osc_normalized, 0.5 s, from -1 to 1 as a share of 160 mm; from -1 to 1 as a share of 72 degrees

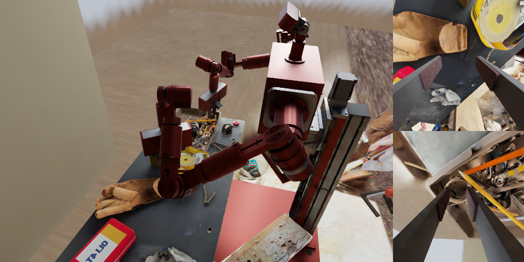R 326 -197 50, 6 -21 -97, 45 88 -16, 28. L 367 309 156, -1 0 -100, -83 -56 1, 59. Camera 86 934 865, 21 -75 -63, -96 -27 -1

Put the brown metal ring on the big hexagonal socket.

[0.000, 0.001, 0.001, 0.001, 0.000, -0.002, 0.44, -0.004, 0.044, 0.004, 0.001, 0.005, 0.009, -0.27]
